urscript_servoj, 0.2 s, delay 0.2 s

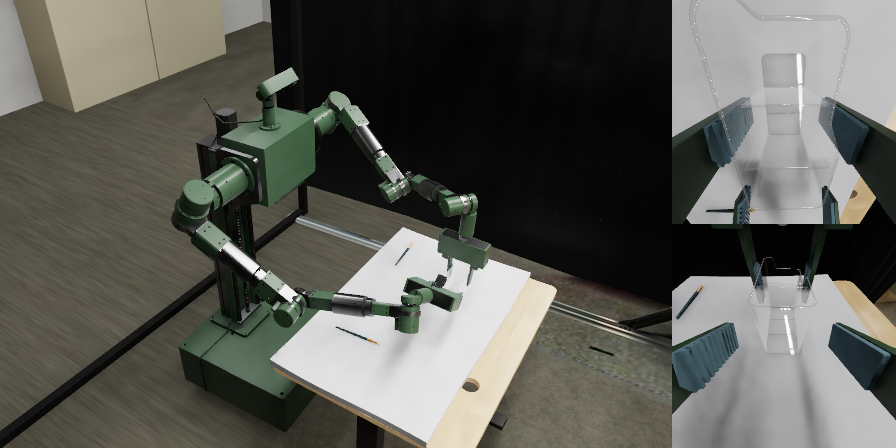R joints 149 -94 -99 -41 63 84 -75, 708 11 88, 6 86 -50, 100 -7 0, 86. L joints -149 -109 124 -49 -21 107 -125, 714 111 73, -1 1 -100, 100 -6 -1, 62. Torso joints 562. Base. Head 0 50. Camera 1131 -1347 1280, -43 71 -56, 86 52 0
servoj([2.6039, -1.6434, -1.7203, -0.7173, 1.1051, 1.4723, -1.3011]) # right
rq_move(0) # right
servoj([-2.5950, -1.8940, 2.1606, -0.8486, -0.3595, 1.8589, -2.1900]) # left
rq_move(72) # left
set_torso([0.562])
set_base([0.000, 0.000, 0.0000])
set_head([-0.0001, 0.8775])

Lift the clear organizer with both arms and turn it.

servoj([2.5993, -1.6543, -1.7234, -0.7103, 1.1006, 1.4617, -1.3076]) # right
rq_move(2) # right
servoj([-2.5952, -1.8933, 2.1617, -0.8487, -0.3607, 1.8586, -2.1899]) # left
rq_move(113) # left
set_head([-0.0001, 0.8762])
